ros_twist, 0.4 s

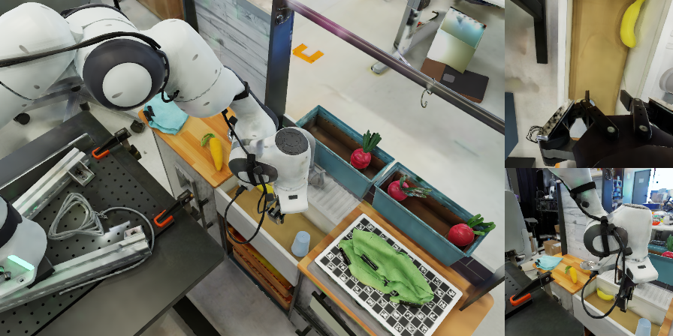R 574 -243 9, 5 1 -100, 98 17 6, 56. Camera 145 -595 1044, 36 42 -83, 75 -66 -1

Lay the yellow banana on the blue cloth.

twist: {linear: {x: 0.020, y: 0.139, z: -0.013}, angular: {x: 0.05, y: -0.34, z: -0.08}}
gripper: {position: 0.036}
